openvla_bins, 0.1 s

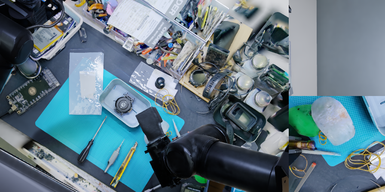R 96 148 979, 26 2 96, 85 -47 -22, 16. L -111 -327 842, 59 -69 42, 79 60 -12, 107. Camera 1010, 0 -16 -99

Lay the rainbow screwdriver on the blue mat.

127 129 127 127 127 128 7 128 128 128 128 128 128 255
